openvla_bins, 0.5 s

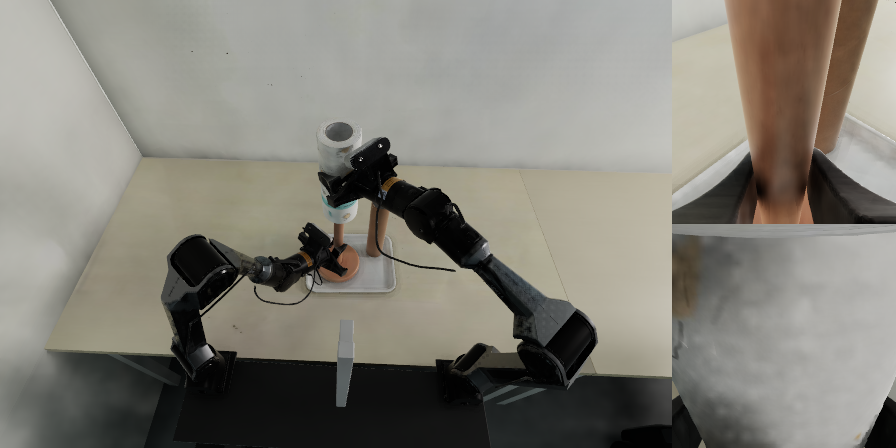R 9 -114 708, -63 -43 65, 75 -55 36, 81. L 6 56 973, 63 -28 73, 71 58 -39, 26. Camera 952, 0 -57 -82

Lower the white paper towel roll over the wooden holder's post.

128 147 156 128 128 128 180 100 148 108 127 128 129 154
